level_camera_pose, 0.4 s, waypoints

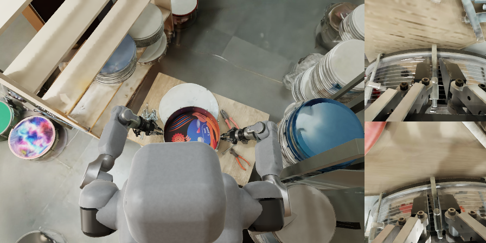R 194 1383 378, -62 78 10, -16 0 -99, 15. L -134 1382 406, 62 78 -9, 14 0 99, 15. Camera 1415, -2 95 33, 100 2 0
R548846345438578510484500401015 L467846352562578491514500599015

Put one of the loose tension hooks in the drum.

R553839342441580512481501402022 L460838352553585492524494597020
